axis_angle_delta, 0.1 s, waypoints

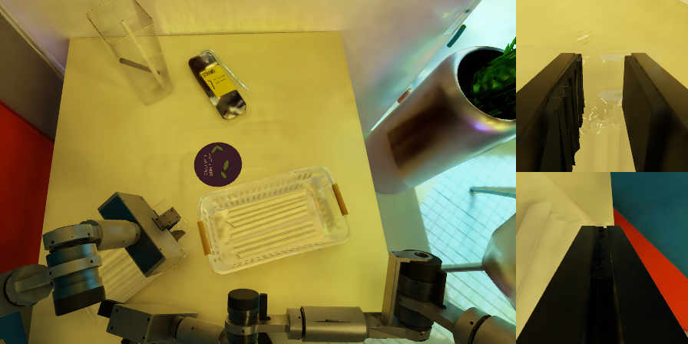R 162 233 65, 24 88 -41, 11 40 91, 0. L 300 103 78, 15 -22 -97, -82 -58 1, 19. Camera 190 -35 750, 32 -8 -94, -9 -99 5

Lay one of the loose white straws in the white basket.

right position: 0.1 -0.2 -0.2; rotation: -0.85 0.43 -0.29 1.2
left position: -0.4 0.5 -1.7; rotation: -0.13 -0.83 0.54 0.2; gripper: 2.0
